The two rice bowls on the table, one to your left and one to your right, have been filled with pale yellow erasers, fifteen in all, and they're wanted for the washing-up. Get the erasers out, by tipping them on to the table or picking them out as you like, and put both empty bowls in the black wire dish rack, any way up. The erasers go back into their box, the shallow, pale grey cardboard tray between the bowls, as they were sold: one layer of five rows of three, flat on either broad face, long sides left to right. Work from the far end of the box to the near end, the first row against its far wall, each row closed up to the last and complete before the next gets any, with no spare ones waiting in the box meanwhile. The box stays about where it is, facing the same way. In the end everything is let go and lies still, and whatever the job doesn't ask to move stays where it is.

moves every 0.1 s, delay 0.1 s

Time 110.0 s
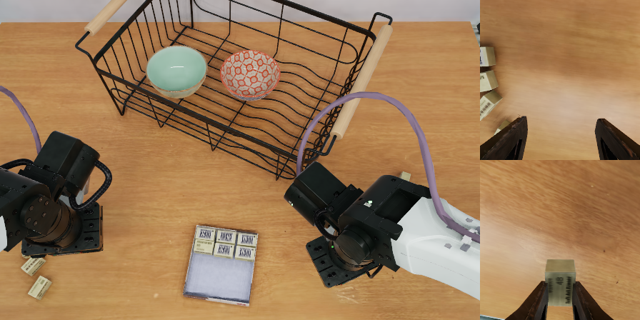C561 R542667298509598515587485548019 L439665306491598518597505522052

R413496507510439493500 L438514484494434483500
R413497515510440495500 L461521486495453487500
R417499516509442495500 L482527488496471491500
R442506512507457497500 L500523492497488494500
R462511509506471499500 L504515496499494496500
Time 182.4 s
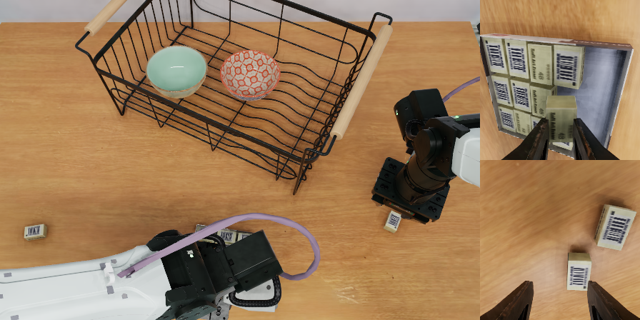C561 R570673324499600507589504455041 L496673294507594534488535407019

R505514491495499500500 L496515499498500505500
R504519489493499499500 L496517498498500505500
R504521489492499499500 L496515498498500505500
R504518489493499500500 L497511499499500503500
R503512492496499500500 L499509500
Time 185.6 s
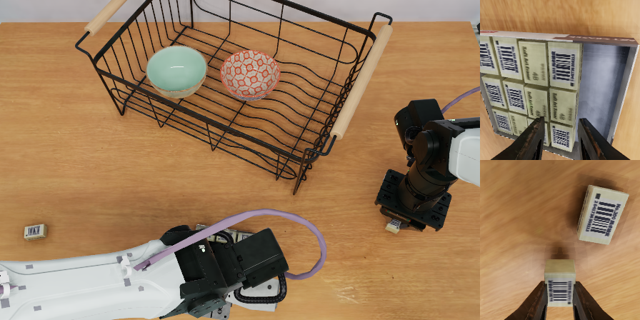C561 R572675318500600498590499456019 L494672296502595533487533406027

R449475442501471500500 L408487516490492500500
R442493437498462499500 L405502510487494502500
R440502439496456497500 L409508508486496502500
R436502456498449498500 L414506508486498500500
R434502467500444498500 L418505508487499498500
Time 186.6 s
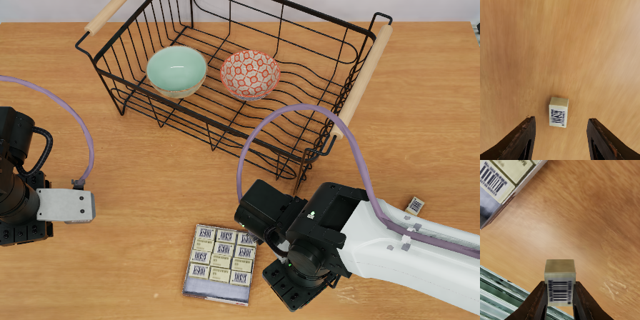C561 R524668290499600500572500569019 L422668313493599512521513403040

R431506499505436503500 L484518505497506494500
R451512500504452502500 L502513502499506495500
R467515501503468502500 L508508501501505495500
R482510502502482502500 L509506498500503495500
R487504502502490502500 L508505496499502495500
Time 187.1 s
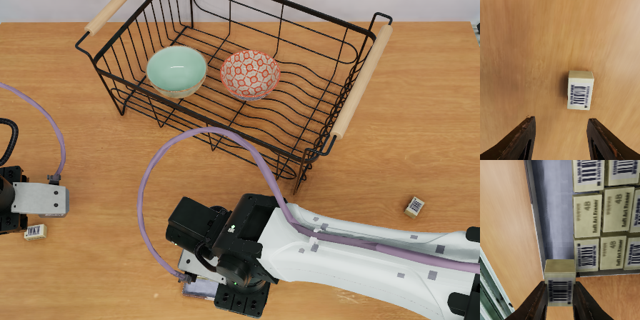C561 R507671289498600501522500597019 L413671316494599508518509402040

R489501501502494502500 L509505495499501495500
R490501501502496502500 L509505494499501495500
R491501500501497502500 L508505494499501495500
R492501500501497501500 L505503496499500497500
R493501500 L503500499
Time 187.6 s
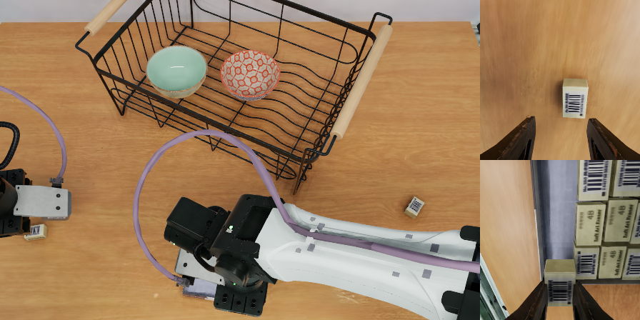C561 R505672289497600501515499599019 L415673315497600508517508402040

R494500500
R495498501
R497497501
R499498501
hold
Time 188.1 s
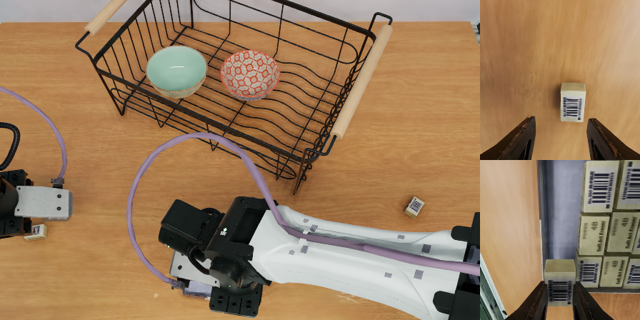C561 R504673289496600502513499599019 L415673315499600508517508402040

hold
R501501500 L499503499498499500500
R501503500 L499507498496497499500
R502506500499500498500 L499512496494497499500
R503509499499500497500 L500517495492498499500
R504510498498500496500 L500515495493498499500
R503509499499500497500 L500512496494499499500
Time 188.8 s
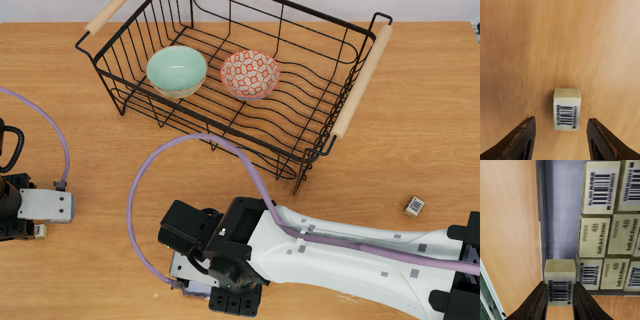C561 R504674289497600501513499599019 L416676314500600502518502402040

R502505499 L499507498497499500500
R501503500 L499504500
R502502502 L499502501
R504502504 L499502500
R504502504 L499502500
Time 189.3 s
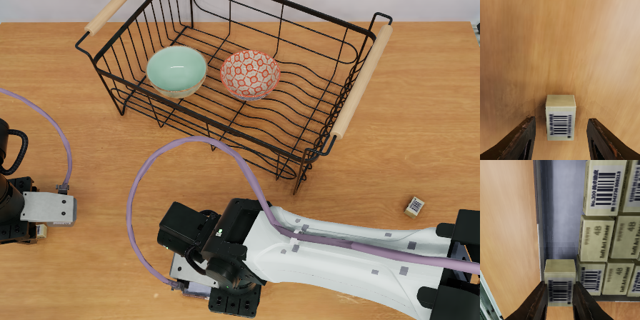C561 R504675289498600501513499599019 L416678313500600499518499402040

R504502504 L499502500
R503503503 L499502500
R503503502
R503502502
R503502502
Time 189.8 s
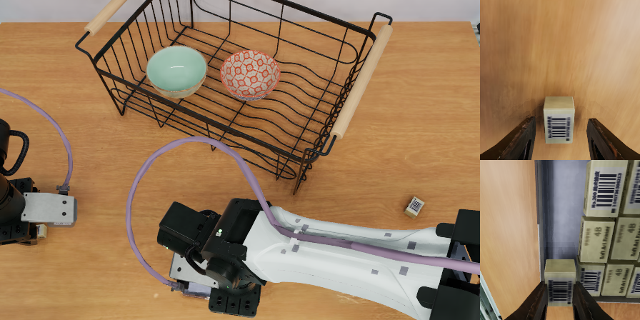C561 R504675289498600501512499599019 L416679313500600498518498402040

R503502501
R503502501
R502502500
R501501499
R501501499
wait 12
R503501499
R504502499
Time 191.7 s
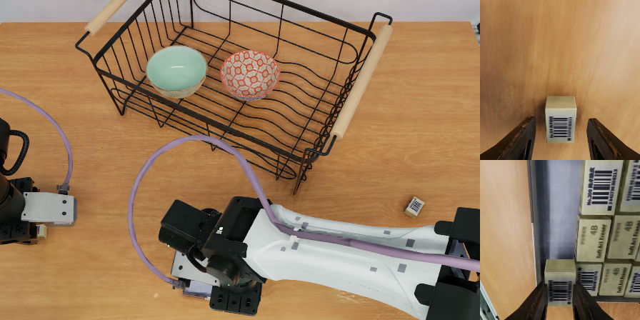C561 R504675289499600501512499599019 L416679313500600499518499402040

R503501499
hold
R499497501
R499497501
R499497501
R499497501
R499497501
R499497501
R499497501
R499497501
R499497501
R499497501
R499497501
R499497501
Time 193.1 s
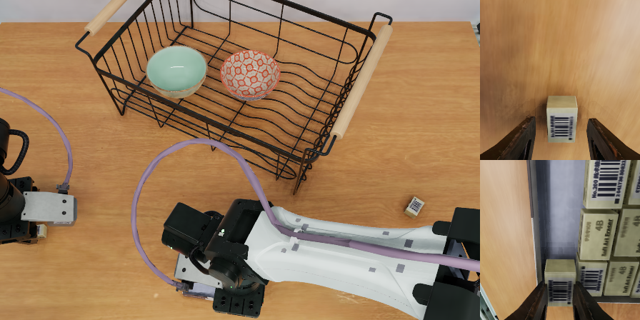C561 R505676289500600500513500599019 L416679313500600499518499402040

R499498501
hold
hold
hold
R499500500500500500514 L500500500500500500472
R499500500500501500506 L500500500499500500472
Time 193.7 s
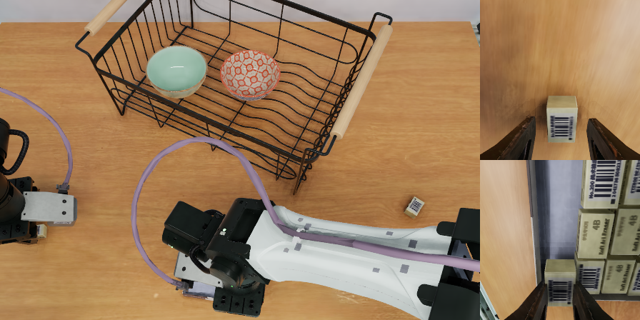C561 R505676289499600501513499599020 L416679313500600499518499402035

L500500500500500500482
R499500500500501500495 L500500500500500500494
L500500499500500499494
L500500499500500499494
L500500499500500500504
R498495501500500501500 L501489499
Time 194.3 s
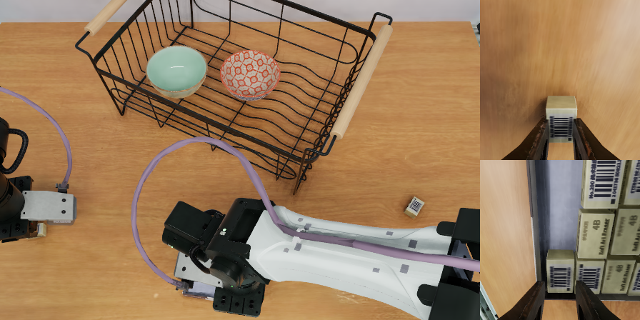C561 R505676289499600501513499599024 L415678314500600499519499402019

R497491501501500503500 L502478499
R501482501501503503500 L522465493500503499500
R506473502501507503500 L542456486501505499500
R531472503501525503500 L566465475500508499500
R556476503500543502500 L579479467499509498500
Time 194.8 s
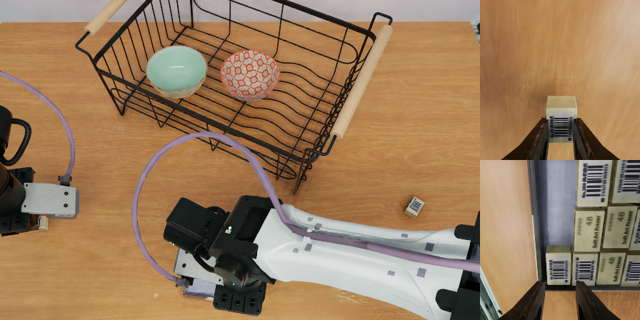C561 R505672290496600502516498599024 L422670314500600502514502401019

R578487503498557501500 L581493463497507498500
R588497503496565499500 L579502459496505498500
R586503510496567499500 L578505459496503498500
R584507516496567499500 L577504462498502498500
R581507525496564499516 L577503464499502498500
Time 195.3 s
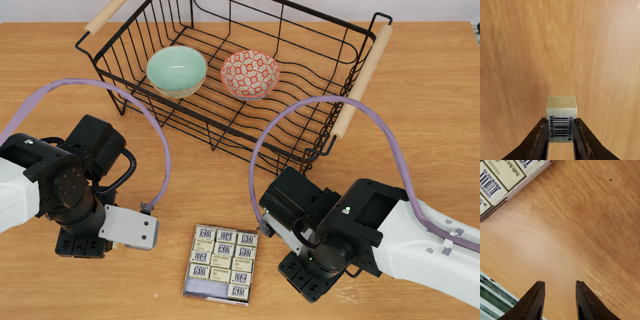C561 R533665295493599507576501565024 L455666304501600503494503400019

R578506530496561500516 L578503469499502498500
R572506537496556500511 L576504476500501498500
R568507540495552500500 L572505481502500497500
R562507545495549501500 L549512488502498498500
R558505553497548502500 L529516493502497498500
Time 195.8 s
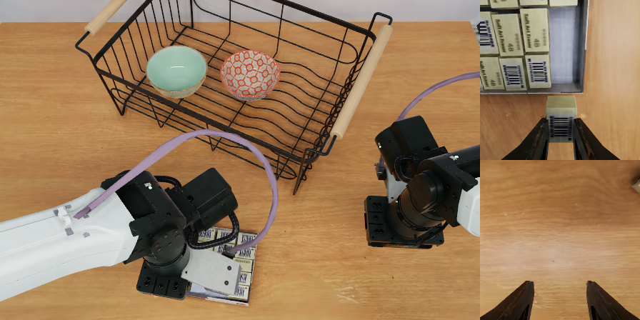C561 R564666310498600509600503491040 L484668292502600501483502402019

R551509551498543502500 L513512499501496498500
R545513547499539503500 L506507502501497498500
R527519532499527502500 L502504500
R514523520500516502500 L500504498
R503517509500508501500 L499504498
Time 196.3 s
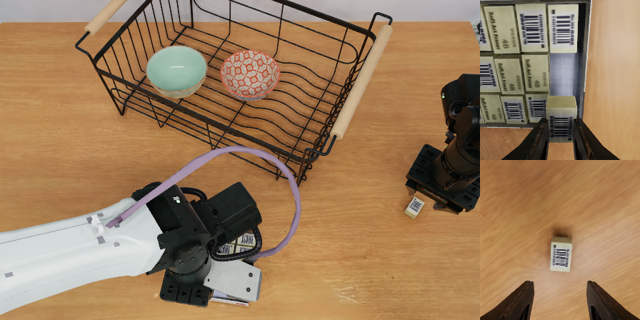C561 R584669327501600506582503443040 L489671291504600503484503401019

R499512505500503501500 L499504498
R497510501 L499504498
R497510499 L498504497
R497511498497501501500 L498504498
R498511497497501501500 L498502498
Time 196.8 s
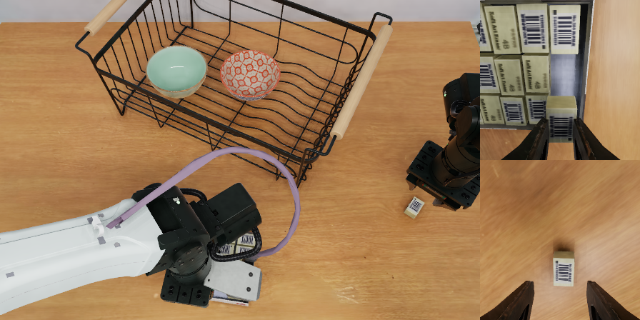C561 R585670329501600509580505440040 L489671291504600503485504401019

R498510497497500501500 L500501500
R498507497
R499503498
hold
hold
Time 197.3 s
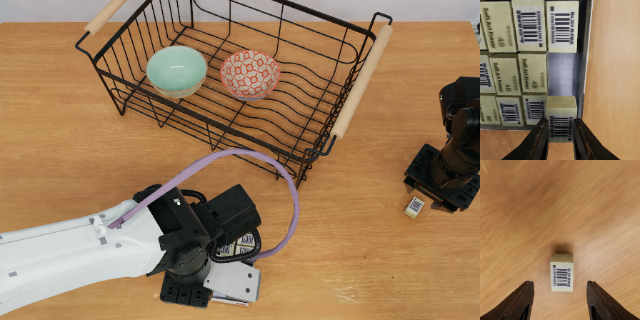C561 R585673329501600506579503439040 L489672291503600502485503401019

hold
R497504499498499500500 L500501500500500501500
R495508499497497500500 L499503499
R495513497495497501500 L499506499499500502500
R495516496494497501500 L498507499499500503500
R496513497495498501500 L498508499498500503500
R497511497496498500500 L498506499499500503500
R497505498497498500500 L499503499
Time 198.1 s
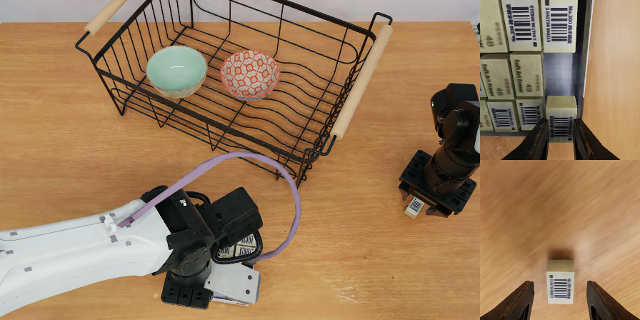C561 R584678328500600501579500439040 L488674291501600501486501401019

R498502500
R498500500 L499499501
R498499501 L497500502
R498498501 L496500503
R498498501 L495500504
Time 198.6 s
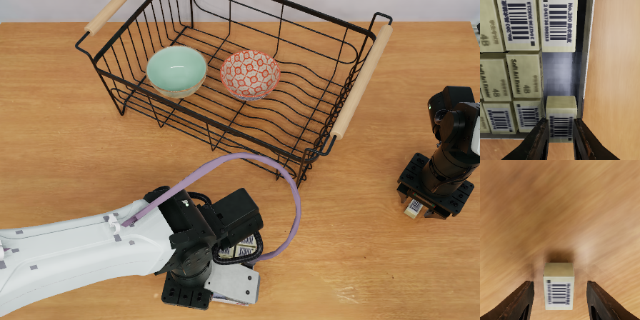C561 R584680327500600498580499439040 L488675290500600500486500401019

R498498501 L496500503
R499498501 L496500503
R500498501 L496500502
R500498501 L496500502
R500498501 L497500502
R500498501 L497499502
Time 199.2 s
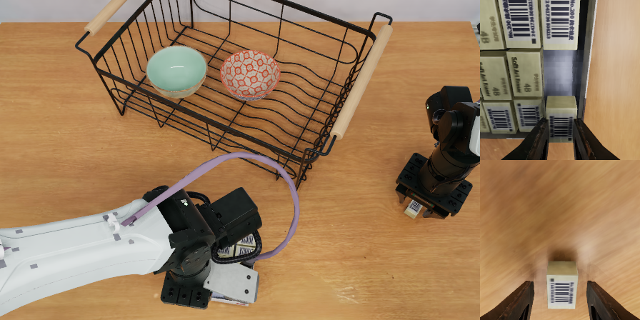C561 R583680327500600498580499441040 L488675291499600500486500401019

L498499501
hold
hold
hold
hold
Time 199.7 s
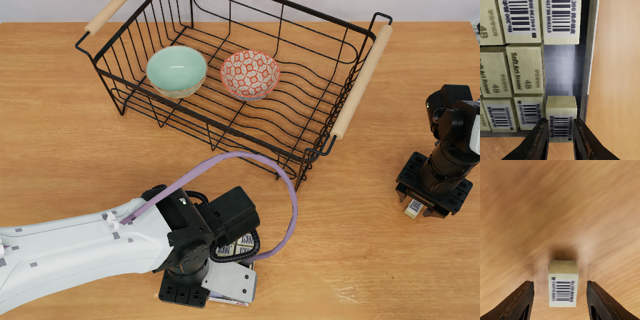C561 R583679328500600498581499441040 L487675291499600500485500401019

hold
R500500500501500500472 L500498500500499499514
R500500500501500500472 L501499500500499499506
R500500500501500500482
R500500500501500500494 L501498500500500499495
R500500500501500500494 L501498500
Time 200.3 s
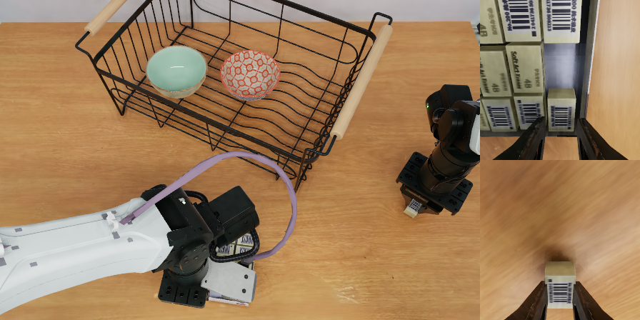C561 R583679328500600498581499441019 L487676291499600500485500401025

R500500500501500500494
R500500500501500500504
R500490500 L502496501501500499500
R500479499 L503492502502500497500
R487465485501494500500 L499482502502497497500
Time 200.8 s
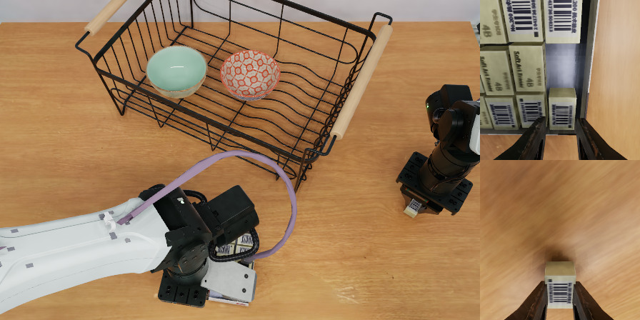C561 R583679327500600498581498441019 L487675291500600501485501401024

R474453473501489500500 L495474503501495498500
R457459457502480500500 L471468507500479500500
R448474442500476500500 L450465511498463501500
R443494434496469499500 L431465514497449501500
R440502437495465498500 L421469512496442502500
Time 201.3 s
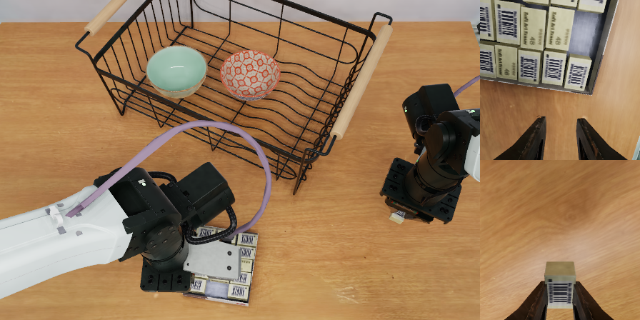C561 R569666317499600504592502460019 L479664296504600505506505400024

R436502451497459498500 L416478506493440503500
R433501459499454498500 L417482504491440503500
R431500469500449499500 L424484503491444503540
R429500476501445498500 L432484502491448502540
R426500487502442499500 L453486500493461501540
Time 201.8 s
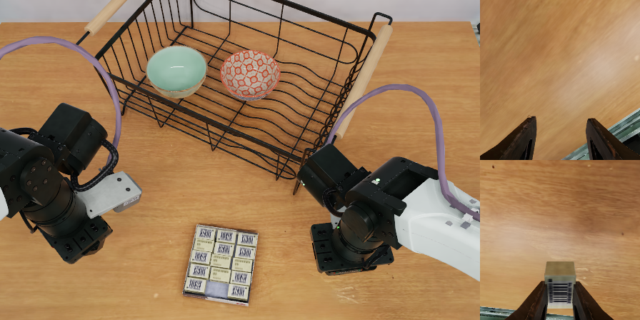C561 R540667297499600501598501521019 L447654302500600504574502433051

R422499493503439500500 L469486502496472500529
R421498496503437501500 L488490501498485499523
R420498497504436501500 L497493501499493499509
R426503498504439501500 L501494501499496499500
R434509496503443500500 L502494502
